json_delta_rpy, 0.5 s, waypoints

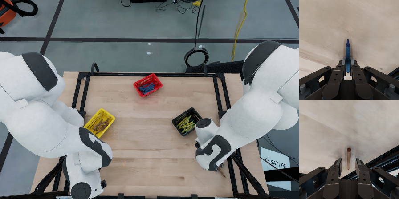R -226 -351 24, -48 -39 -79, 57 -82 6, 27. L -228 303 24, 33 17 -93, -46 89 0, 8. Camera -312 4 1016, 44 1 -90, 1 -100 -1

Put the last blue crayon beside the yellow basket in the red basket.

{"right": {"position": {"x": 0.1, "y": 0.1, "z": 0.0}}, "left": {"position": {"x": 10.4, "y": -15.6, "z": 38.2}, "rotation": {"roll": -0.8, "pitch": 0.6, "yaw": 3.1}, "grip": 0.00}}
